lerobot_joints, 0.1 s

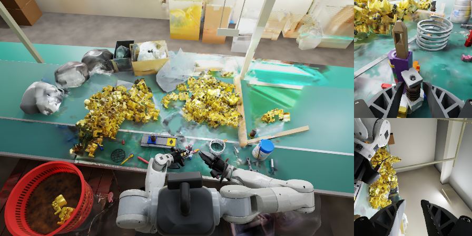R joints -64 -5 6 -119 -39 -8 -53, 312 -130 260, 59 80 13, 5 -20 98, 26. L joints 96 -92 -80 -96 29 18 -55, 396 -55 61, 41 -76 -51, -88 -47 0, 27. Camera -119 31 1310, 54 -2 -84, -5 -100 -1
{"right_j1.pos": -63.6, "right_j2.pos": -5.1, "right_j3.pos": 5.9, "right_j4.pos": -118.6, "right_j5.pos": -38.7, "right_j6.pos": -7.7, "right_j7.pos": -53.4, "right_grip.pos": 31, "left_j1.pos": 96.0, "left_j2.pos": -92.4, "left_j3.pos": -79.7, "left_j4.pos": -96.1, "left_j5.pos": 28.7, "left_j6.pos": 17.8, "left_j7.pos": -55.2, "left_grip.pos": 33}

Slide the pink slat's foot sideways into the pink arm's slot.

{"right_j1.pos": -67.4, "right_j2.pos": -1.9, "right_j3.pos": 5.2, "right_j4.pos": -121.5, "right_j5.pos": -26.1, "right_j6.pos": -13.2, "right_j7.pos": -52.5, "right_grip.pos": 30, "left_j1.pos": 96.0, "left_j2.pos": -92.4, "left_j3.pos": -79.7, "left_j4.pos": -96.1, "left_j5.pos": 28.7, "left_j6.pos": 17.8, "left_j7.pos": -55.2, "left_grip.pos": 33}
